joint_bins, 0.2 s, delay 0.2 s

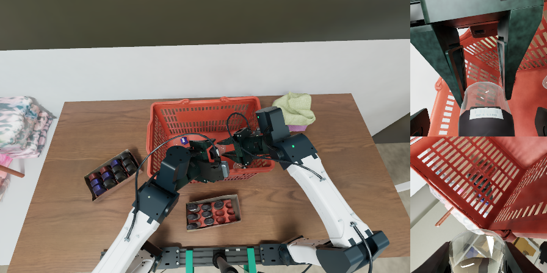R joints 21 88 89 -53 -41 91, 318 -11 306, 20 78 -60, -75 -27 -61, 40. L joints -32 65 63 -22 16 57, 295 19 323, 61 -68 -41, -69 -19 -70, 84. Camera 46 59 916, 46 -2 -89, -3 -100 0

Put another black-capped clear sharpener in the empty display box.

128 128 128 128 128 128 97 128 128 128 128 129 128 180
